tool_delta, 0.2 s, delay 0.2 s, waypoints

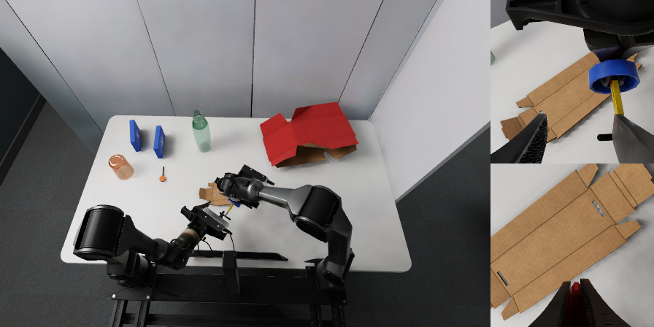R -21 886 403, 7 95 31, 85 11 -52, 5. L -103 872 340, 40 47 79, 85 12 -51, 48. Camera 978, 0 86 51, 100 0 0

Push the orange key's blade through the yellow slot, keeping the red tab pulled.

R514492463500501501495 L497460509498499500501
